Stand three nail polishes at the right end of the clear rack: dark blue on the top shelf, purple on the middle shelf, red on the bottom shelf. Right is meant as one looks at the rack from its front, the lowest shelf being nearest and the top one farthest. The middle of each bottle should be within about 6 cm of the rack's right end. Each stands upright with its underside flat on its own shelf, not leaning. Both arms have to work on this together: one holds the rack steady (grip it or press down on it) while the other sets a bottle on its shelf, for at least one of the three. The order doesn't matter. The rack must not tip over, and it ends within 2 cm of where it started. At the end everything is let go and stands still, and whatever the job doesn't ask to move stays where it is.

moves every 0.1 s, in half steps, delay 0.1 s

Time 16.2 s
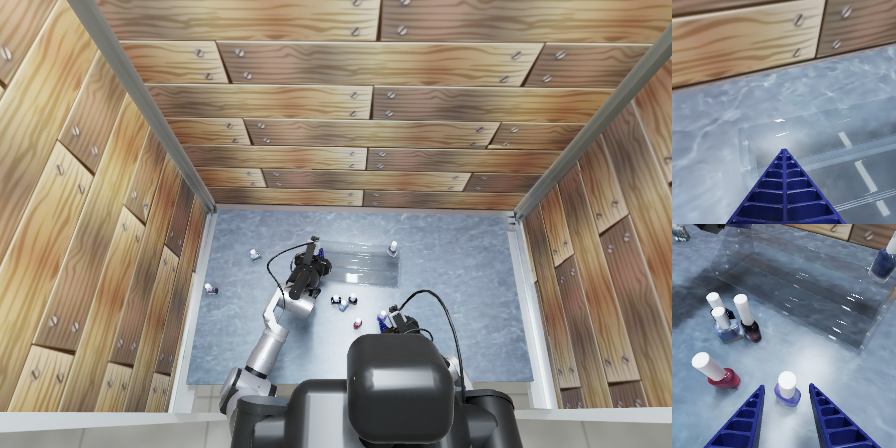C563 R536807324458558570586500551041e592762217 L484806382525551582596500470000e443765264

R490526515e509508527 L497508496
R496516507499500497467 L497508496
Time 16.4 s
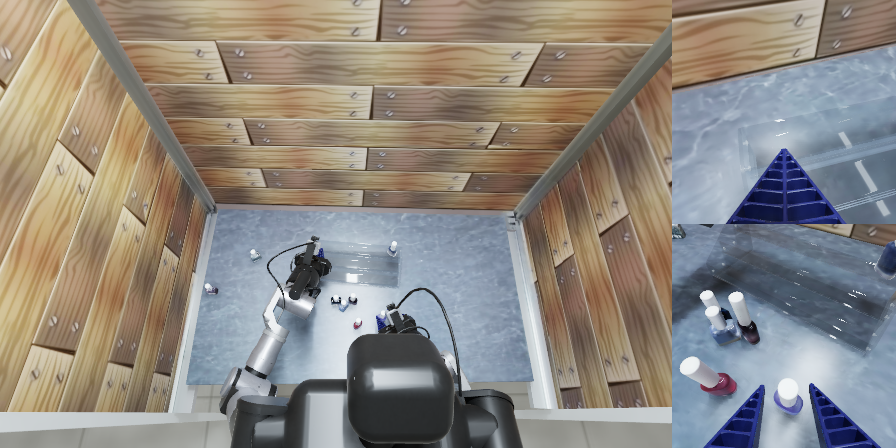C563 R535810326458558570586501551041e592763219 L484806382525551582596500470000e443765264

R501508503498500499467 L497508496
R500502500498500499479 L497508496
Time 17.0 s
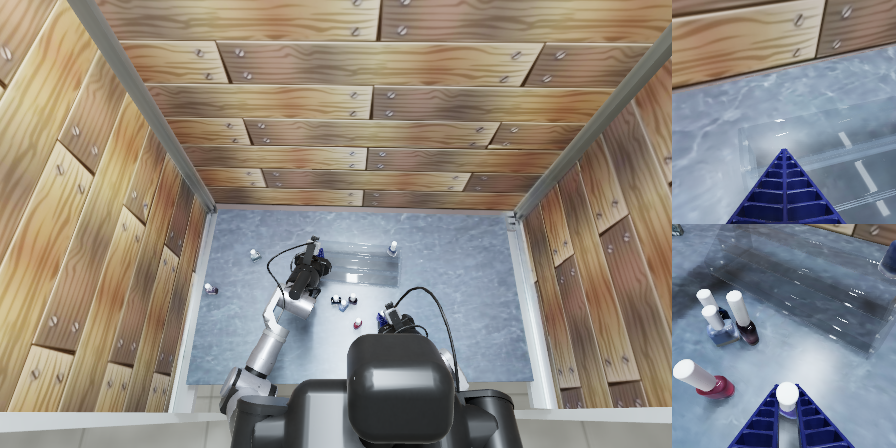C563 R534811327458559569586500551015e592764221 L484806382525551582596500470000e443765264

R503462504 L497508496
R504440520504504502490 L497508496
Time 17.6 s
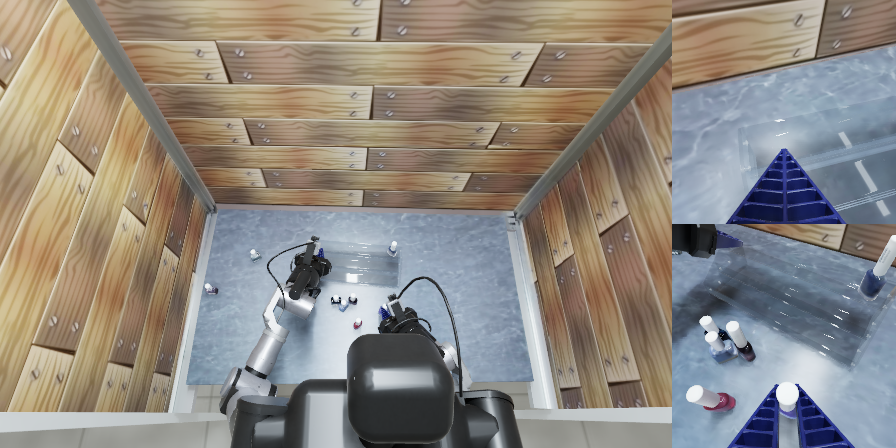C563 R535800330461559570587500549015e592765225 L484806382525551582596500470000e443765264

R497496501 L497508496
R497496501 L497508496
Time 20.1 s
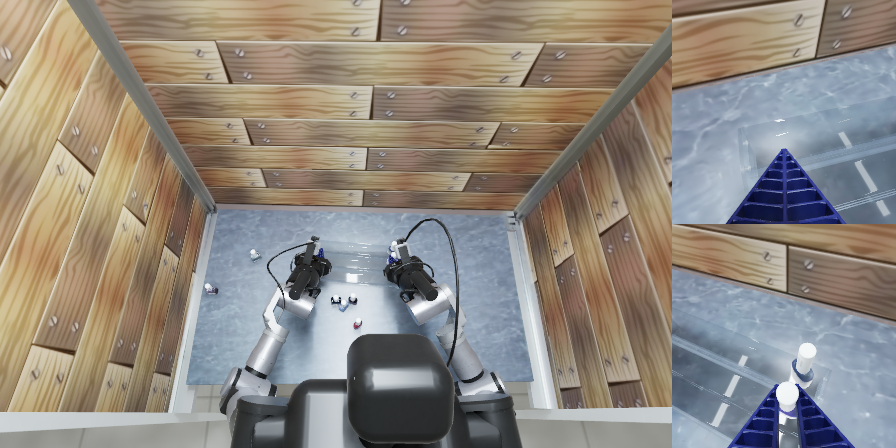C563 R544793370473558577594500534015e592765263 L484806382525551582596500470000e443765264

R504532500 L497508496
R503526499 L497508496
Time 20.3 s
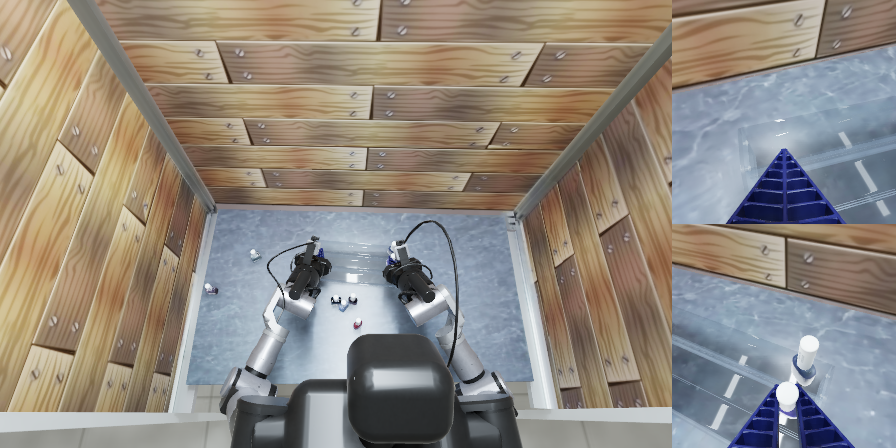C563 R544797371473558577594500533015e593765262 L484806382525551582596500470000e443765264

R504524497 L497508496
R502520496 L497508496
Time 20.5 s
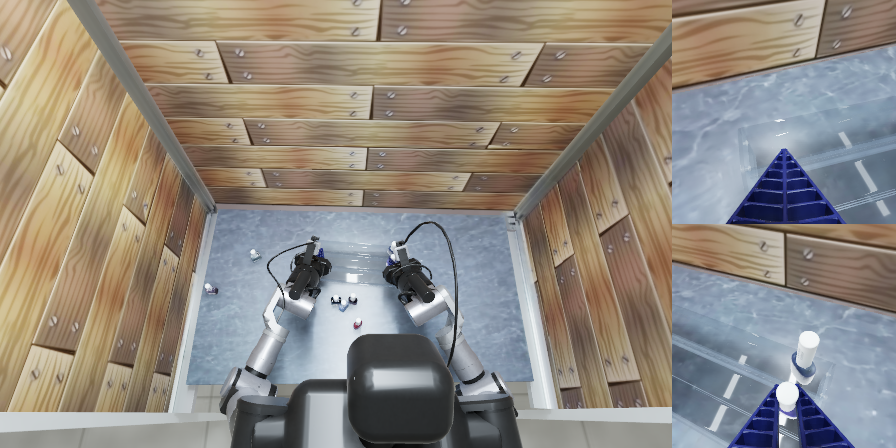C563 R544799371473558577594500533015e593765262 L484806382525551582596500470000e443765264

R501518498 L497508496
R501516498e510496503 L497508496
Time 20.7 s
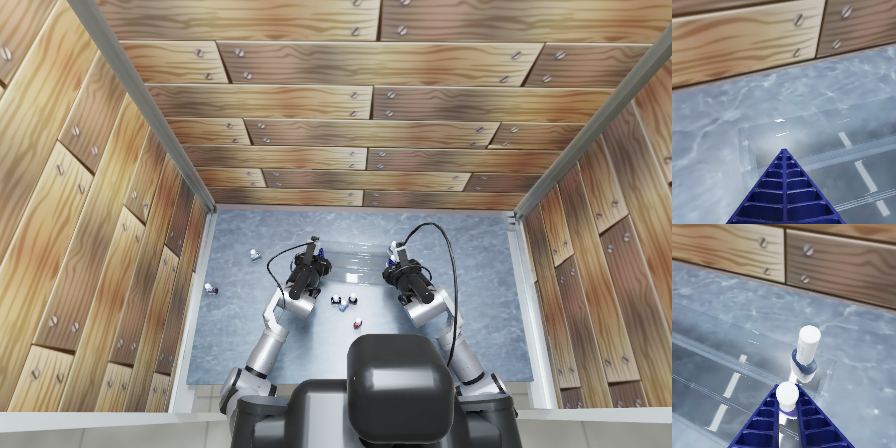C563 R544800371473558577594500533015e593765262 L484806382525551582596500470000e443765264

R502518496e510496503 L497508496
R503516499 L497508496
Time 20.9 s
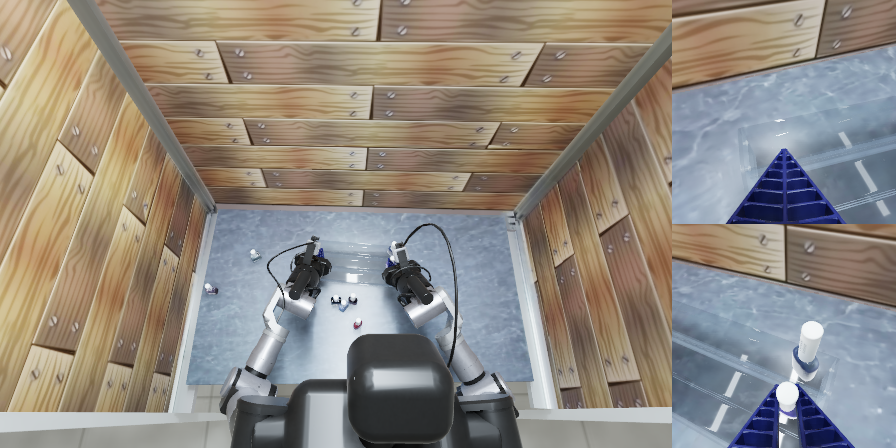C563 R544801370473558577594500533015e594765262 L484806382525551582596500470000e443765264

R502510501 L497508496
R503508499 L497508496
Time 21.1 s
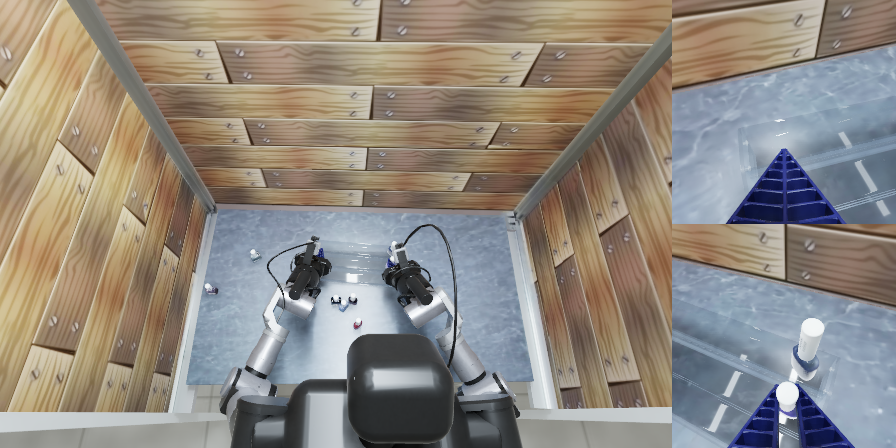C563 R544802371473558577594500533015e594765262 L484806382525551582596500470000e443765264

R503506499 L497508496
R503506499 L497508496
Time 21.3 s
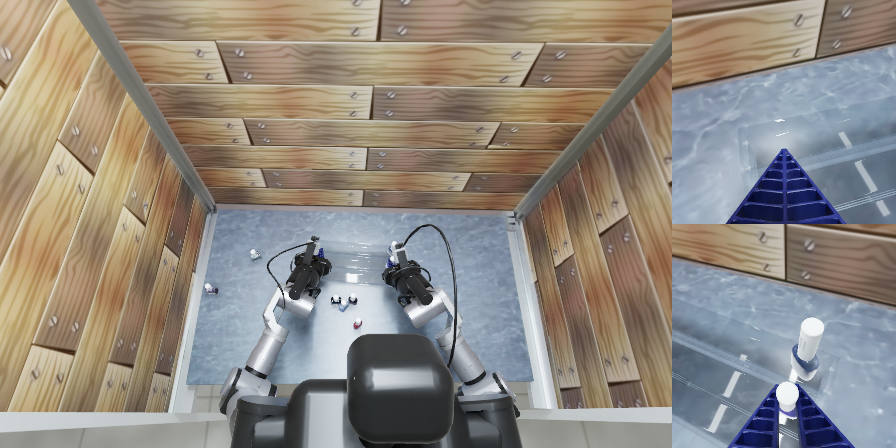C563 R544802371473558577594500533015e594765262 L484806382525551582596500470000e443765264

R503506499 L497508496
R501506498 L497508496
R501504498 L497508496
R501504498 L497508496
R501504498498502499517 L497508496
R501504498498502499517 L497508496
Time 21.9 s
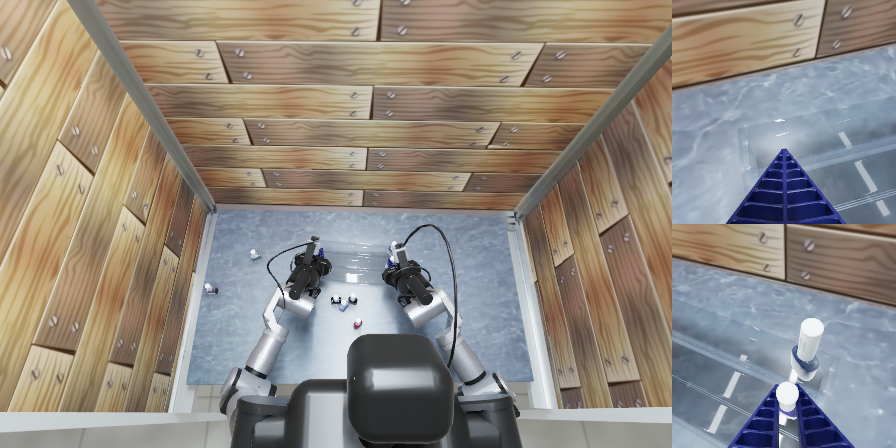C563 R544802371473558577594500533015e594765262 L484806382525551582596500470000e443765264

R501502498500500500513 L497508496
R500496500 L497508496
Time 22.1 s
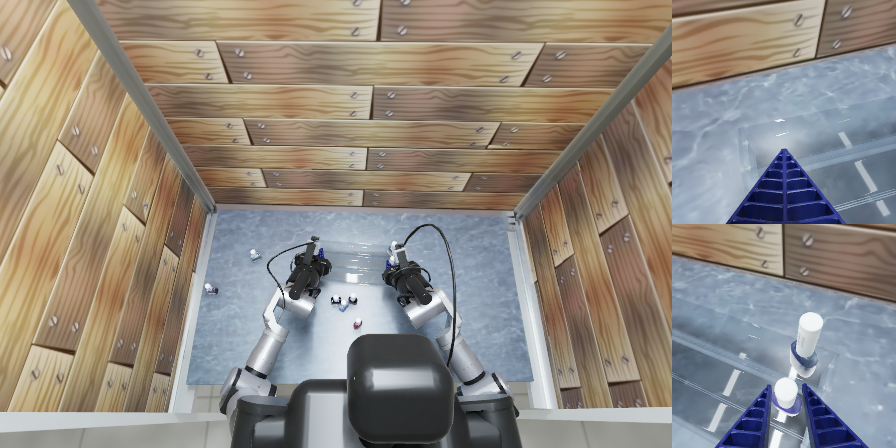C563 R544803370474559576595500532030e594765262 L484806382525551582596500470000e443765264

L497508496
R499496502 L497508496
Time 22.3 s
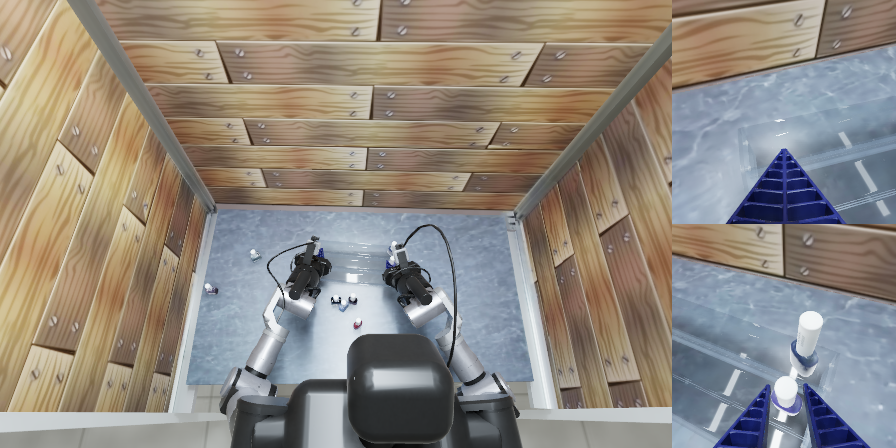C563 R544803370474559576595500532031e594765261 L484806382525551582596500470000e443765264

L497508496
R506482483 L497508496
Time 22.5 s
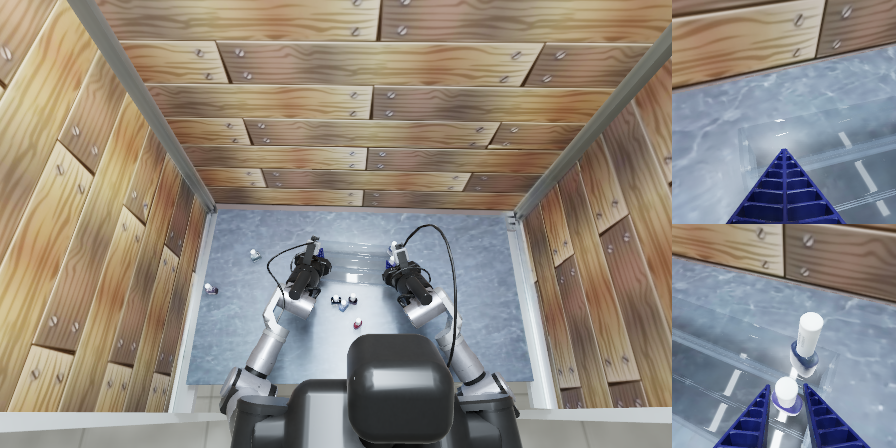C563 R544803370474559576595500532031e594765261 L484806382525551582596500470000e443765264

R512466466 L497508496
R509454442500490500511 L497508496
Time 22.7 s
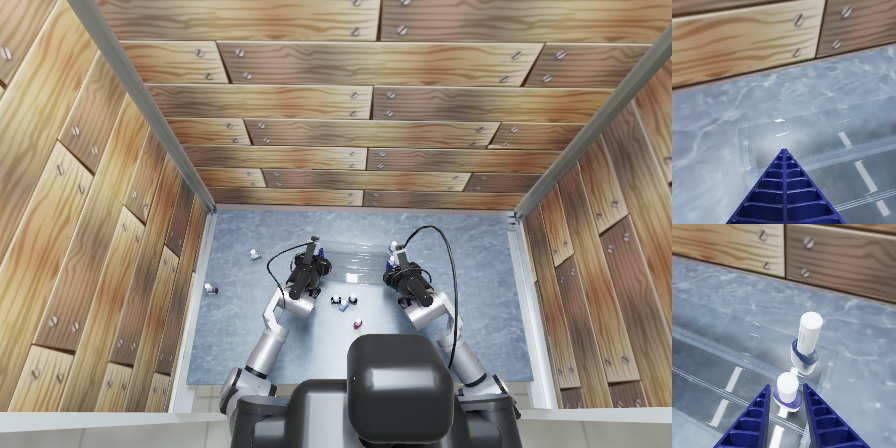C563 R545801368474559577594500533031e596765260 L484806382525551582596500470000e443765264

R499448426500482500511 L497508496
R485460428500480500506 L497508496
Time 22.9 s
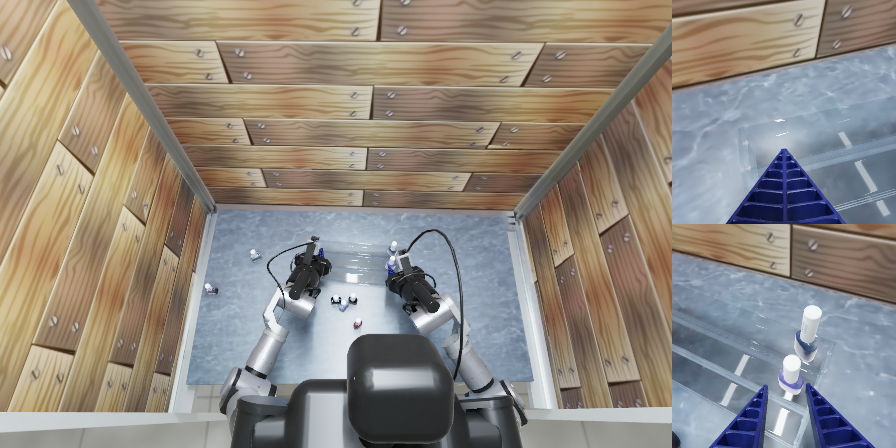C563 R545796361470559575593500537038e600764256 L484806382525551582596500470000e443765264

R471472437500482500500 L497508496
R468482444500484500500 L497508496
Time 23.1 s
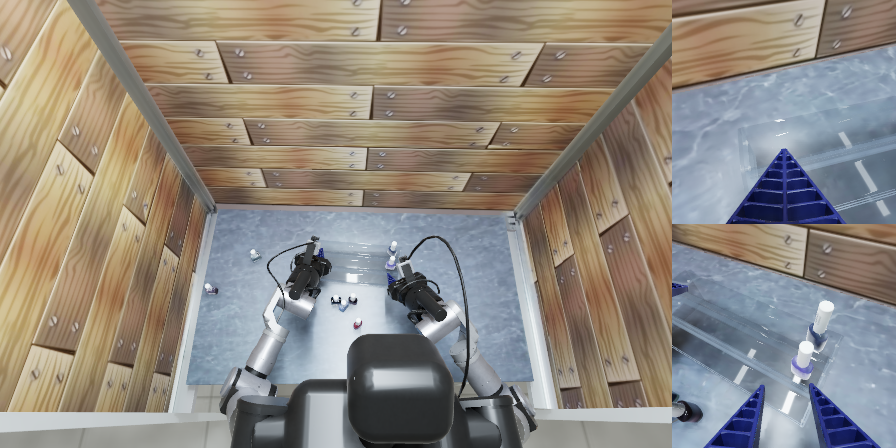C563 R544793354465559573590500543041e604763253 L484806382525551582596500470000e443765264

R464490442500484500500 L497508496
R461498438500484500500 L497508496
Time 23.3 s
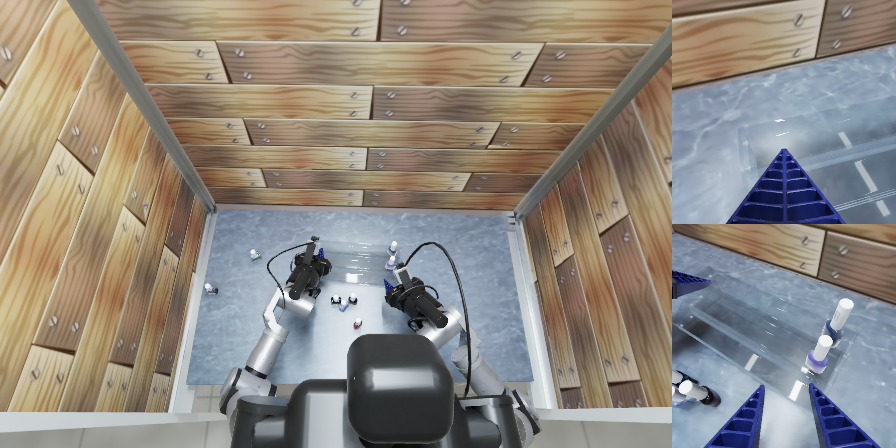C563 R541791350462559571588500547041e605763251 L484806382525551582596500470000e443765264

R462502441497484501500 L497508496
R464508442499484502500 L497508496
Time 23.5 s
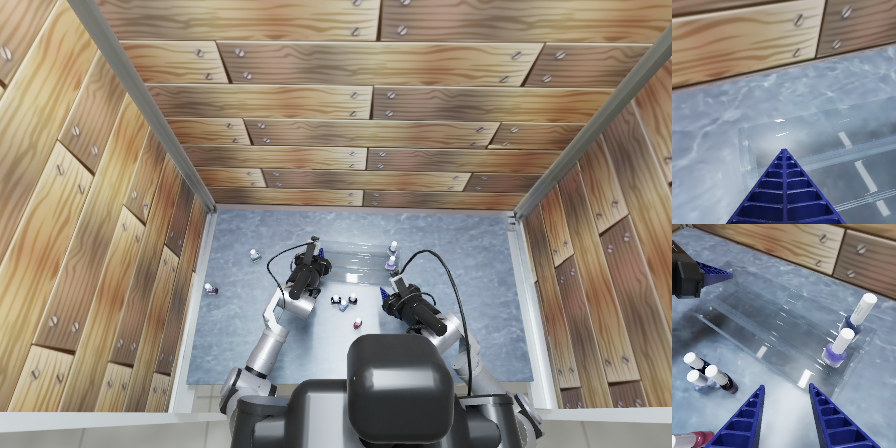C563 R536791343457559568585500553041e606762248 L484806382525551582596500470000e443765264

R463514439500482500500 L497508496
R464518442498484499500 L497508496
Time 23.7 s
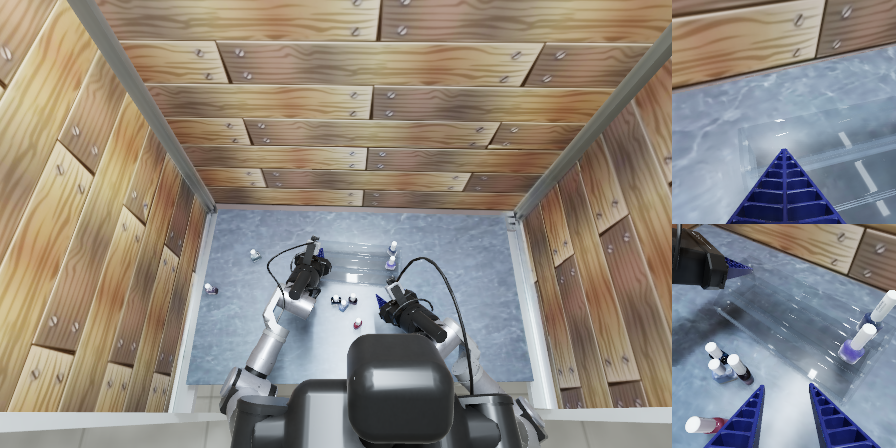C563 R532791337453559566581500558041e607762245 L484806382525551582596500470000e443765264

R465520445500484500500 L497508496
R465526445500484500500 L497508496
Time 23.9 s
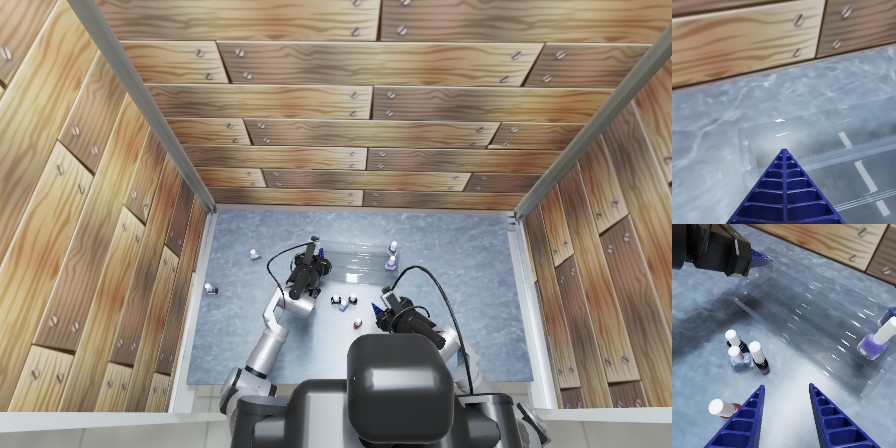C563 R529793331449559563578500563041e608762242 L484806382525551582596500470000e443765264

R470528447498486499500 L497508496
R482516469498492499500 L497508496
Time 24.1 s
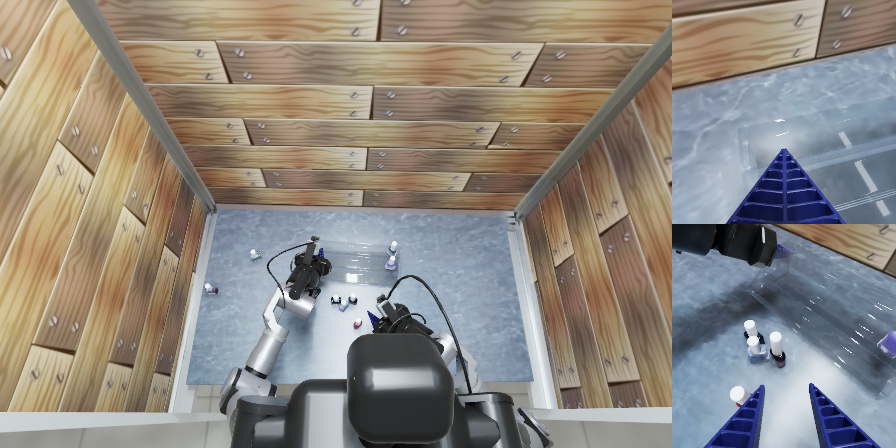C563 R526795327446559561575500566041e608761240 L484806382525551582596500470000e443765264

R486514475500492500500 L497508496
R486514475500492500500 L497508496
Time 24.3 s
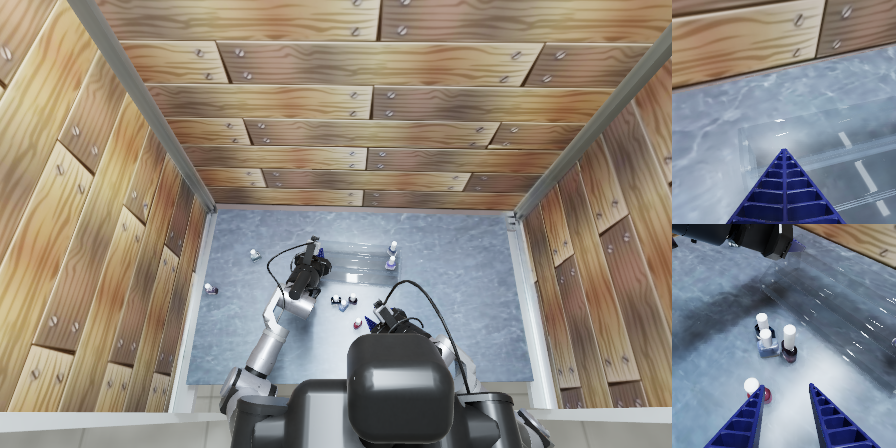C563 R523797323444559558572500570041e608761238 L484806382525551582596500470000e443765264

R487518473498494499500 L497508496
R489516481498494499500 L497508496
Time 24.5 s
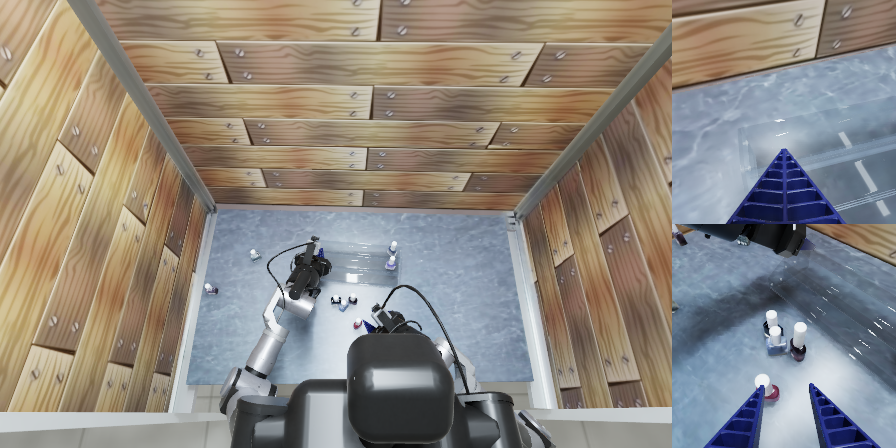C563 R522798320442559557570500571041e609761237 L484806382525551582596500470000e443765264

R490514484 L497508496
R495510488500496500500 L497508496
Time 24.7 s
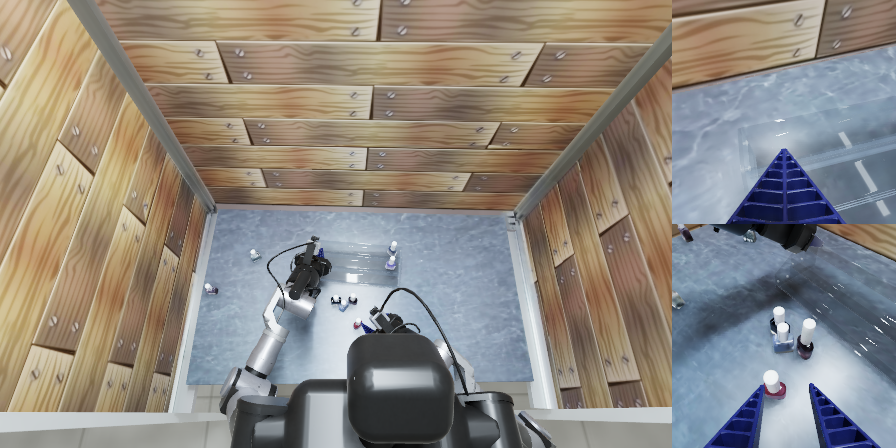C563 R521800319441559555569500573041e609760237 L484806382525551582596500470000e443765264

R495508488 L497508496
R496510489 L497508496
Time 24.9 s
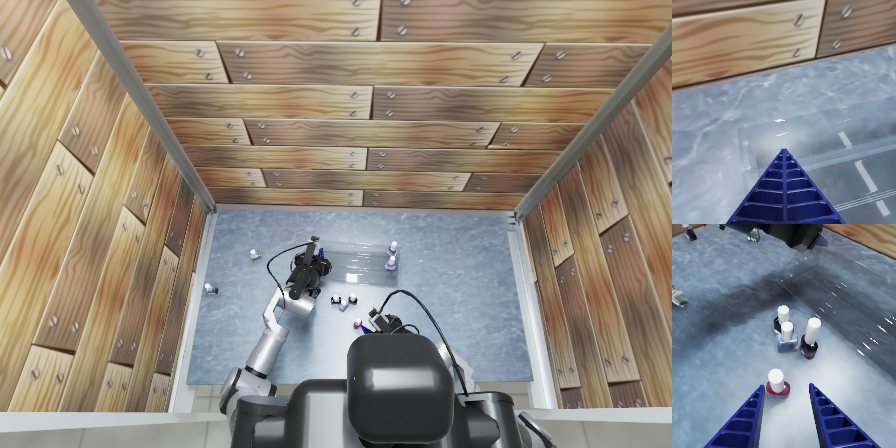C563 R520800318441559555568500574041e609760236 L484806382525551582596500470000e443765264

R495510488498498499500 L497508496
R494508490498496499500 L497508496
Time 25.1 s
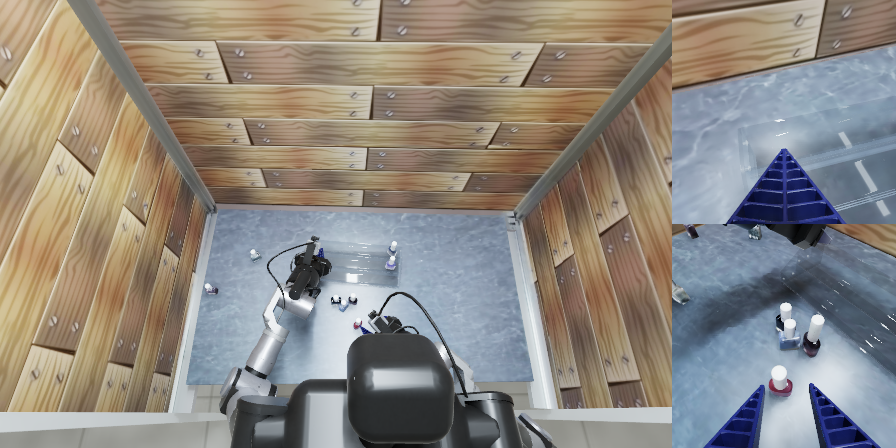C563 R520801316440559554567500574041e609760236 L484806382525551582596500470000e443765264

R495508493 L497508496
R497506496 L497508496
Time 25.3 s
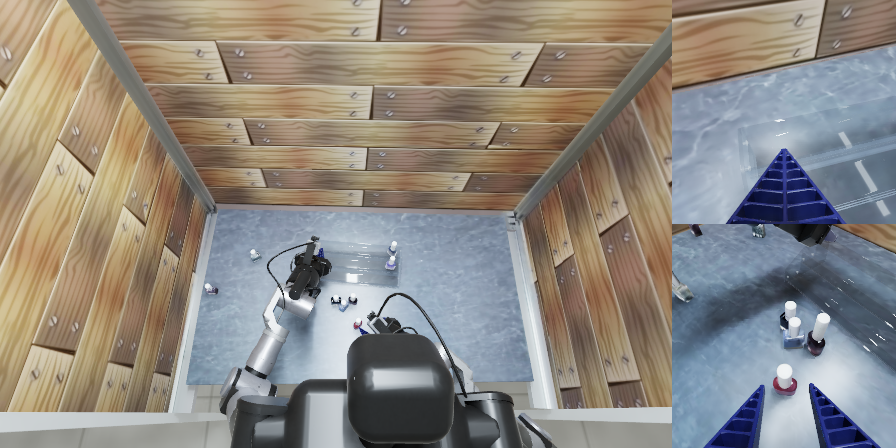C563 R519801316440559553566500575041e609760236 L484806382525551582596500470000e443765264

L497508496
L497508496
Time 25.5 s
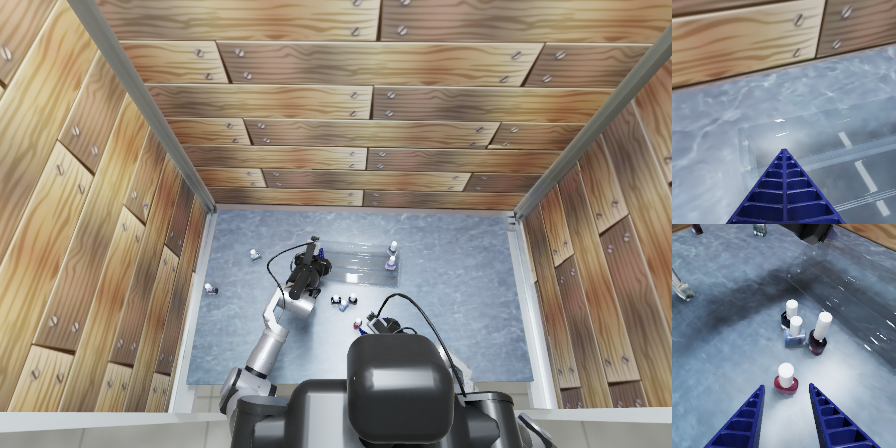C563 R519802315440560553566500575041e609760236 L484806382525551582596500470000e443765264

L497508496
L497508496
L497508496
L497508496
L497508496
R492512507501500503500 L497508496
R487526513 L497508496
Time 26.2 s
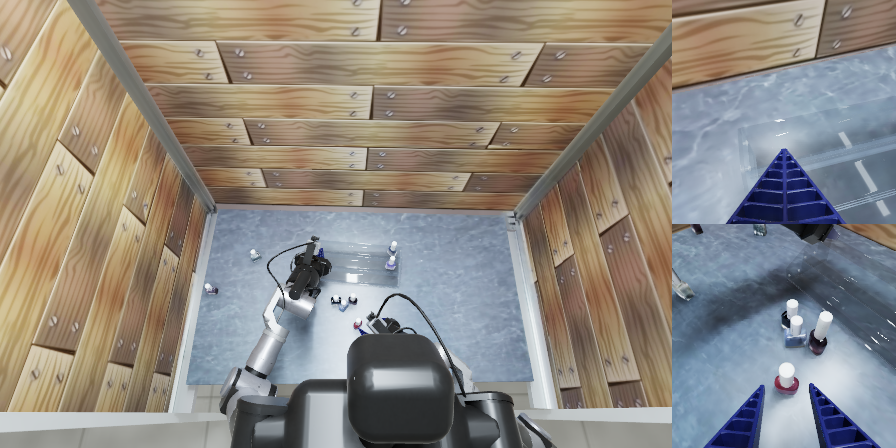C563 R519802315440560553566500575041e609760236 L484806382525551582596500470000e443765264

R482536518 L497508496
R479536519500498500500 L497508496
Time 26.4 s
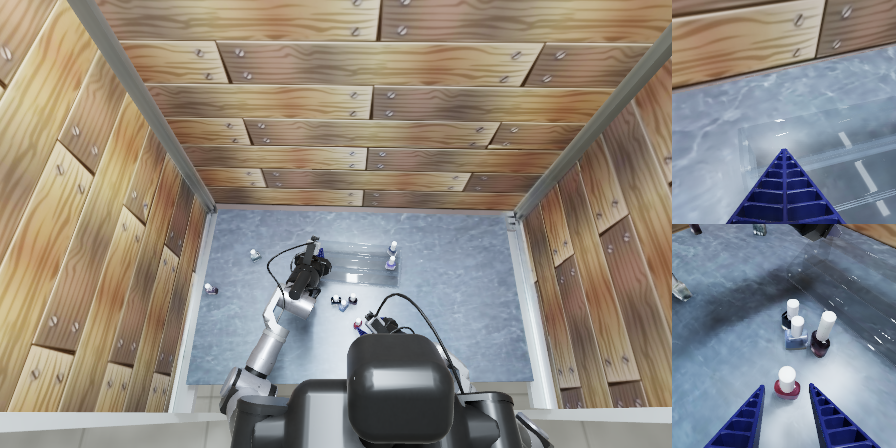C563 R517805317439559553566500575041e607761236 L484806382525551582596500470000e443765264

R483530516 L497508496
R487524513 L497508496
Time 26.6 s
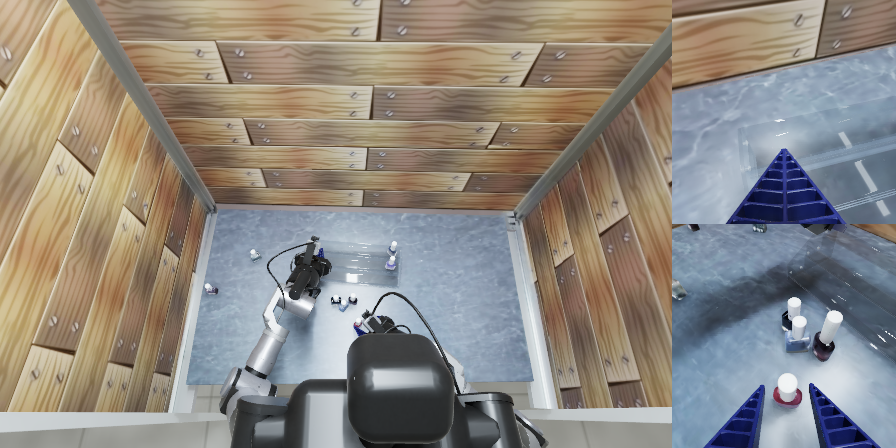C563 R515809319439559553566500575041e605763238 L484806382525551582596500470000e443765264

R492512507502500501467 L497508496
R498502504502500501467 L497508496
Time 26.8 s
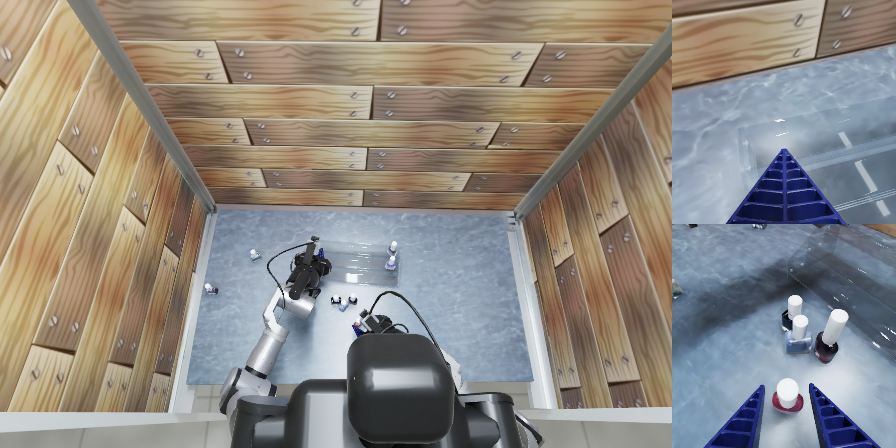C563 R514811320439558553566500575035e604763239 L484806382525551582596500470000e443765264

R500500500500500500479 L497508496
R500500500498500499493 L497508496
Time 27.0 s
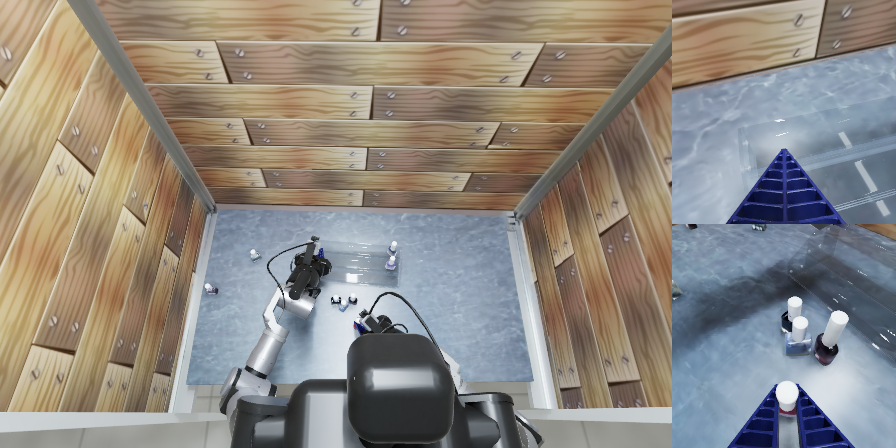C563 R514811320438558553566500575015e604763239 L484806382525551582596500470000e443765264

R500500500498500499493 L497508496
R502500501500500500493 L497508496
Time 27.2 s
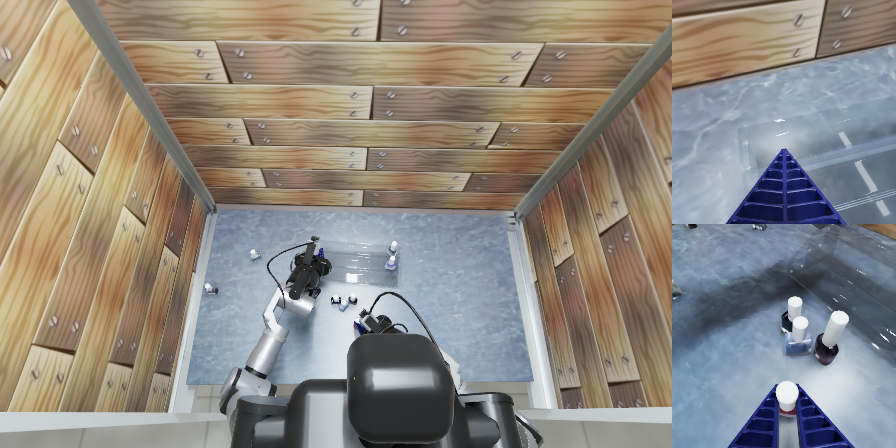C563 R514811320439558553566500576015e604763239 L484806382525551582596500470000e443765264

R504482502 L497508496
R504464502 L497508496
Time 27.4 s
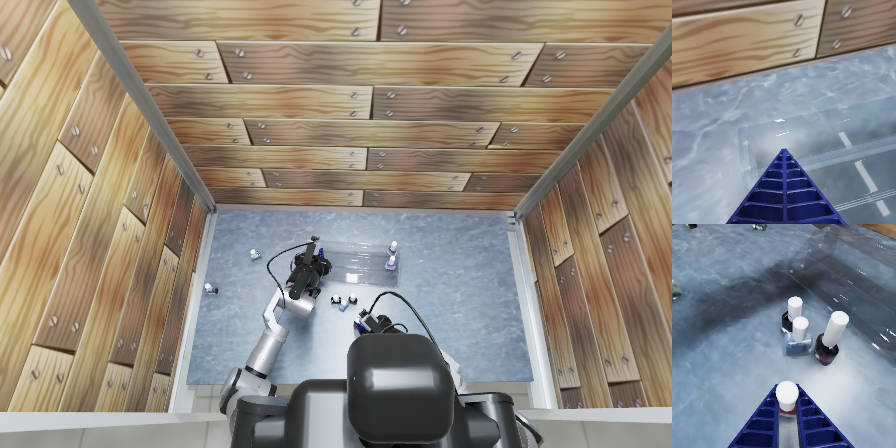C563 R513811320439558553565500576015e604763239 L484806382525551582596500470000e443765264

R508446515502510501490 L497508496
R513440524502518501490 L497508496
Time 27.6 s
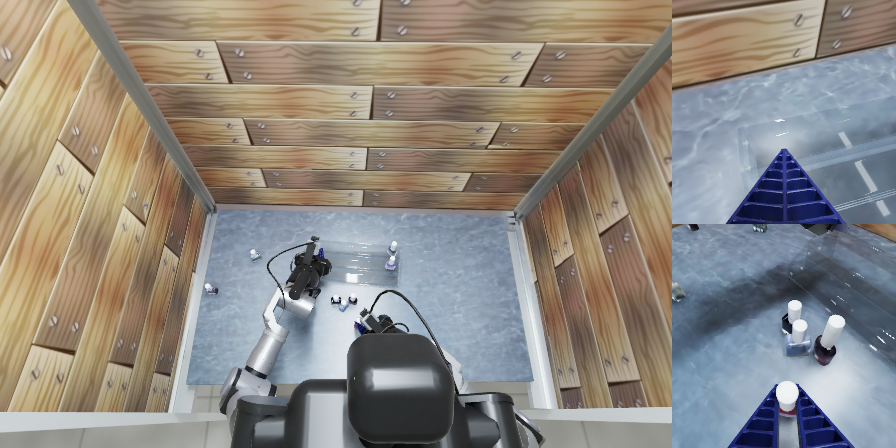C563 R514807320440559554566500575015e604763239 L484806382525551582596500470000e443765264

R506460514501512503490 L497508496
R501482507 L497508496
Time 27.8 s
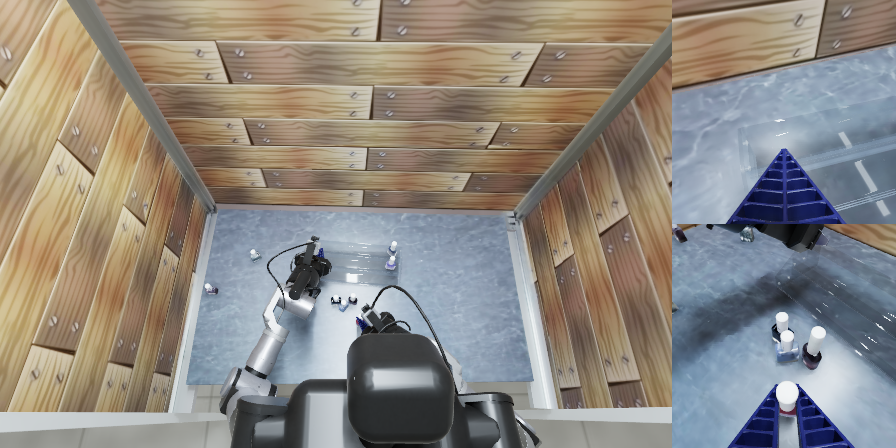C563 R515802322443559557571500571015e602764238 L484806382525551582596500470000e443765264

R501496503 L497508496
R501496503 L497508496
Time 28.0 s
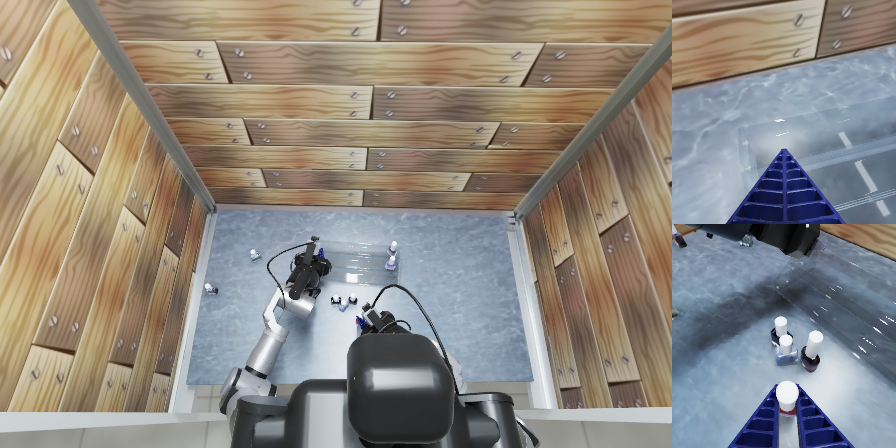C563 R515801322443558557571501570015e602764238 L484806382525551582596500470000e443765264

R501496503 L497508496
R501496503 L497508496
R501496503 L497508496
L497508496
L497508496
L497508496
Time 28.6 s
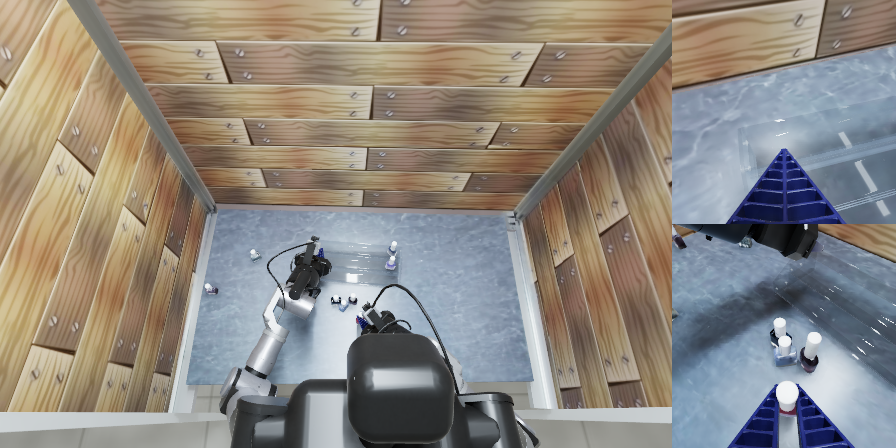C563 R516801322443558558571501570015e601764238 L484806382525551582596500470000e443765264

L497508496
R516482521501510498490 L497508496
R532464543499522497490 L497508496
R537462556500526500490 L497508496
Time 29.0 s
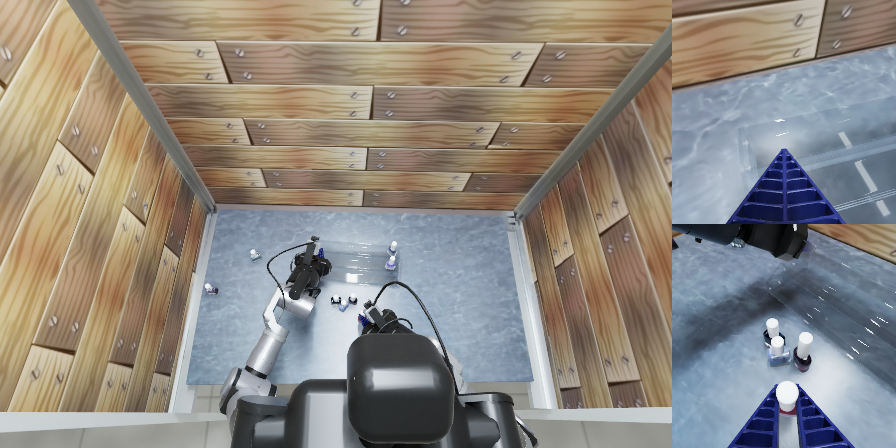C563 R518799325446559560575500566015e600765239 L484806382525551582596500470000e443765264

R540474558502524501490 L497508496
R540484554503520499490 L497508496
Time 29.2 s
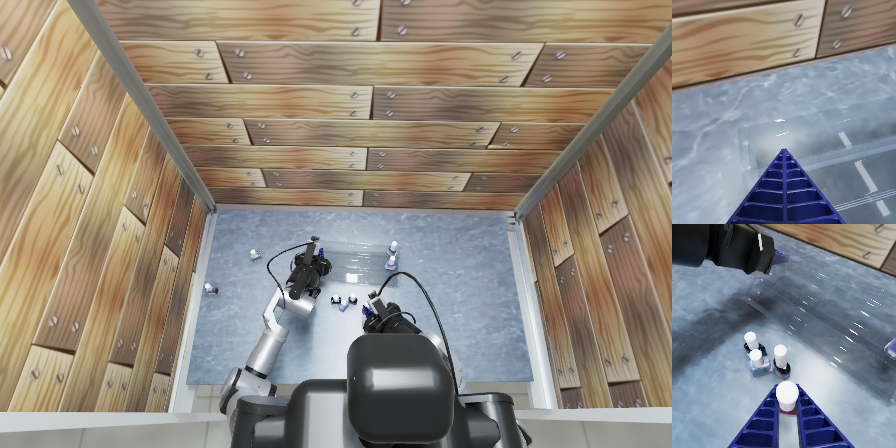C563 R521796329451559564579500561015e598766240 L484806382525551582596500470000e443765264

R542488555501522498490 L497508496
R543488557500524500490 L497508496
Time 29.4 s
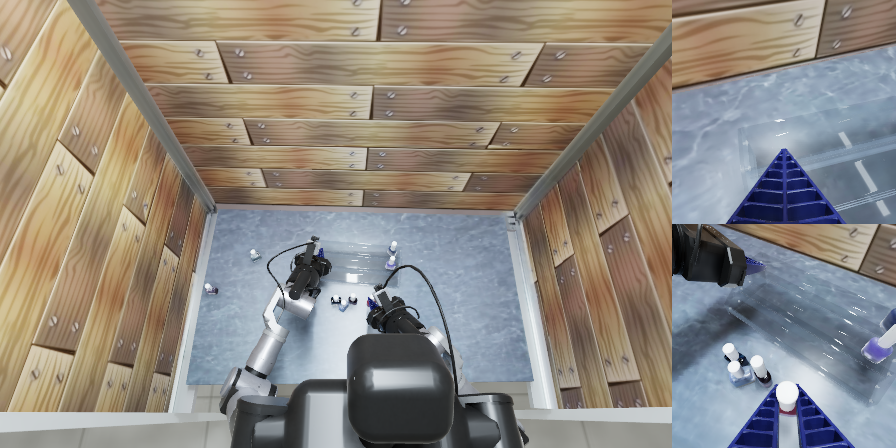C563 R525794335456559568584500555015e596767242 L484806382525551582596500470000e443765264

R539488555500522500490 L497508496
R542490555500522500490 L497508496
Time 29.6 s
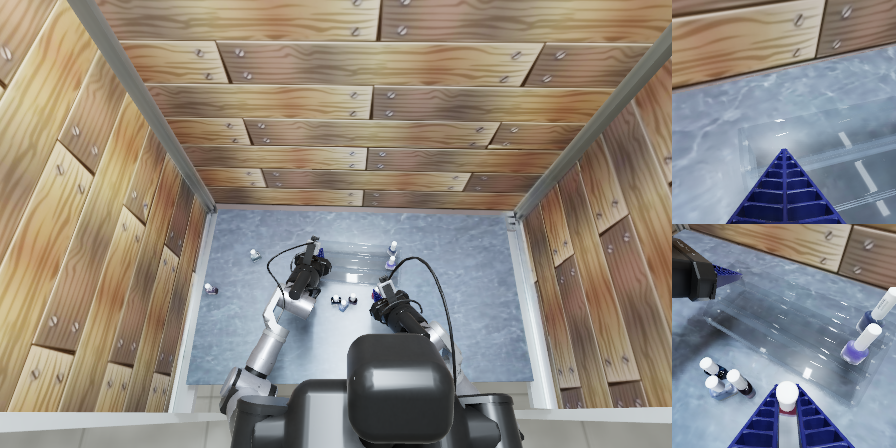C563 R530792342463559572589500546015e593768245 L484806382525551582596500470000e443765264

R543490557500522500490e495500542 L497508496
R542490555498522499490e500496545 L497508496
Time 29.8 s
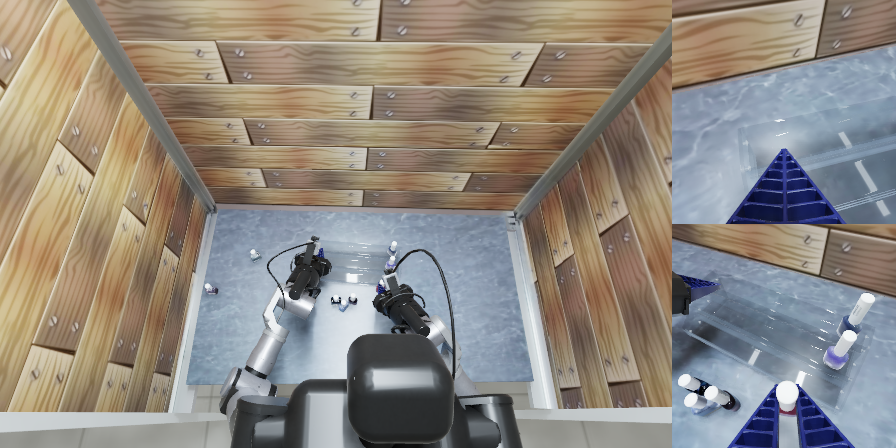C563 R534791348469558575592500538015e592768248 L484806382525551582596500470000e443765264

R541510552499522497490 L497508496
R539532551501524498490 L497508496
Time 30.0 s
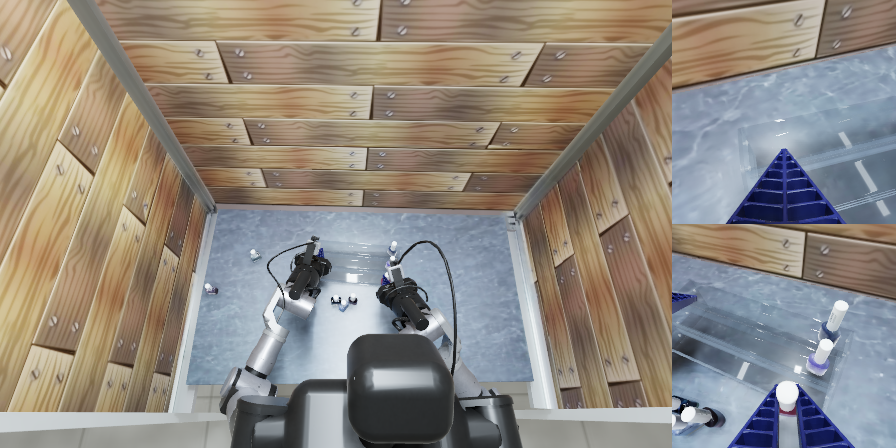C563 R539790353475559577595500531015e592768252 L484806382525551582596500470000e443765264

R532536538500520500490 L497508496
R515542519498516499490e498500508 L497508496
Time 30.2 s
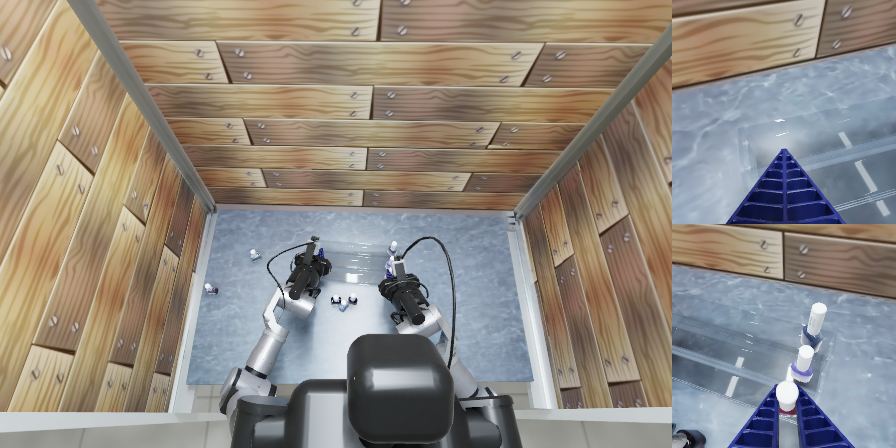C563 R543793358481558579597500523015e590768253 L484806382525551582596500470000e443765264

R505548507498512499490e504498504 L497508496
R496548498499506497490 L497508496
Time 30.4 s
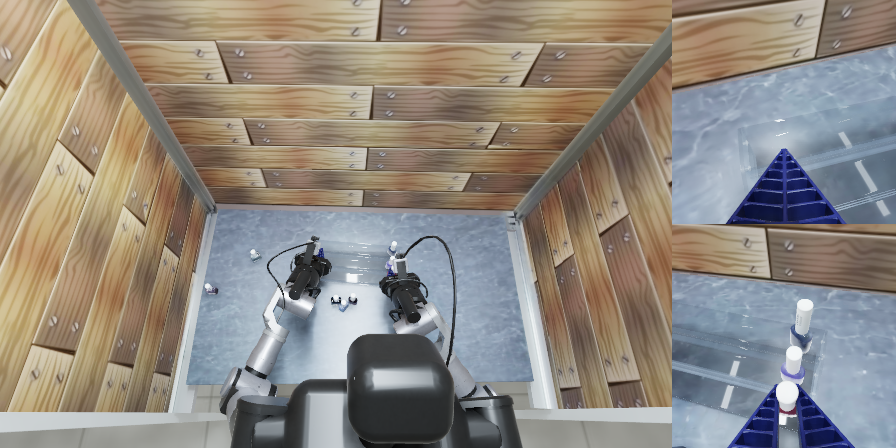C563 R544797360486558580599500517015e589768254 L484806382525551582596500470000e443765264

R501540498501506498490 L497508496
R498536495498506499490 L497508496
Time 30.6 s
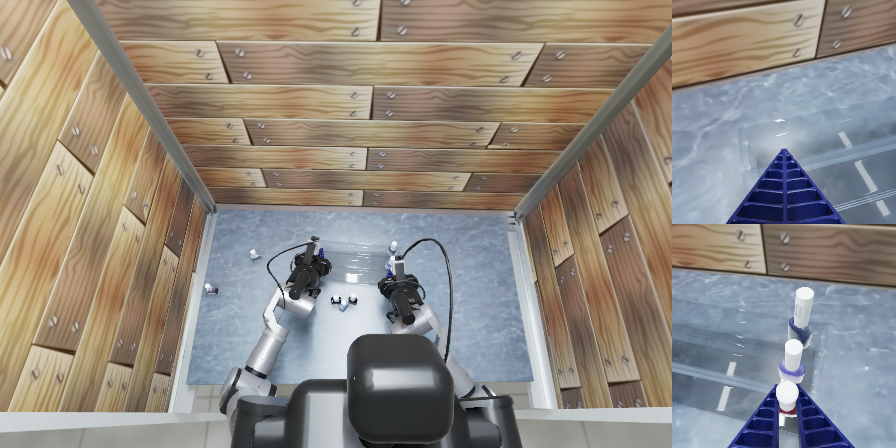C563 R544801361489558581599500514015e588768253 L484806382525551582596500470000e443765264

R500522496e514496512 L497508496
R497516496e523492516 L497508496
